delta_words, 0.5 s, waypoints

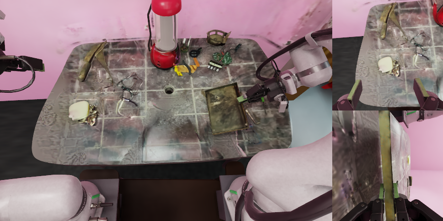R 330 772 401, -89 36 -27, -37 -93 -1, 18. L -403 452 342, -2 87 49, 100 1 2, 91. Camera 849, -1 91 42, 100 1 0

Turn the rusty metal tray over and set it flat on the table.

R right 3 down 12 near 9 ccw 1 tipright 2 open 35
